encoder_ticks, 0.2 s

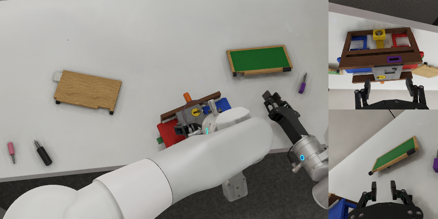R joints 14 20 -22 -63 64 0 9, 608 -220 58, 94 26 -24, 6 -78 -63, 27. L joints -80 -2 104 -60 33 0 -70, 548 -24 126, 47 14 -87, -29 96 0, 68. Camera 193 89 1060, 38 -5 -92, -12 -99 0
2208,2279,1803,1335,2776,2053,2154,27,1137,2031,3231,1363,2418,2045,1248,68

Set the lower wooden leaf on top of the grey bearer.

2227,2290,1777,1331,2712,2034,2091,28,1137,2031,3231,1363,2418,2045,1248,69
